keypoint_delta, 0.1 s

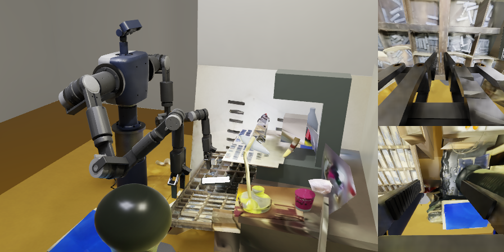R -43 764 1282, 0 100 -2, -37 -2 -93, 75. L 120 963 1928, 9 100 -3, -31 0 -95, 14. Camera 747, 0 34 94, 100 0 0

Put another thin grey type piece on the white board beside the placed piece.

R500500500 L500502500502499504499499496
